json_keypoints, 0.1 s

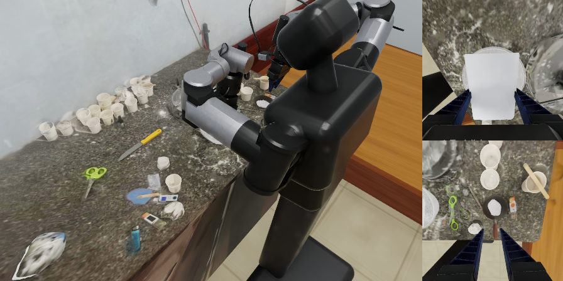R 303 -301 122, 19 7 -98, 0 -100 -7, 39. L 353 -25 86, 6 16 -99, 94 -33 0, 88. Camera -182 639 904, 45 -50 -74, -74 -67 0
{"right": {"points": [280.5, -309.2, 239.4, 303.4, -271.2, 124.1, 303.3, -330.0, 119.8]}, "left": {"points": [346.7, -44.6, 204.5, 404.4, -43.4, 86.2, 302.4, -7.4, 86.3]}}

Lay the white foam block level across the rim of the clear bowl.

{"right": {"points": [280.5, -309.2, 239.3, 303.3, -270.8, 124.0, 303.2, -330.4, 119.6]}, "left": {"points": [347.6, -44.9, 206.2, 400.3, -41.7, 88.2, 309.6, -9.4, 87.8]}}
